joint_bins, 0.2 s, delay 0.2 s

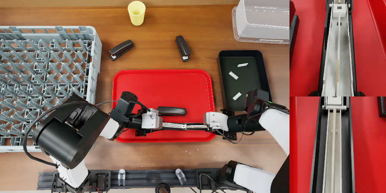R joints -20 84 33 -48 -33 -108, 178 -210 44, 4 58 -82, 100 -8 -1, 26. L joints -31 112 26 36 51 45, 192 -32 16, -8 -88 -47, -100 8 1, 29. Camera 64 30 785, 31 0 -95, -2 -100 0

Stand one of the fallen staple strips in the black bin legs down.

128 128 128 129 128 128 118 128 128 128 128 128 128 0
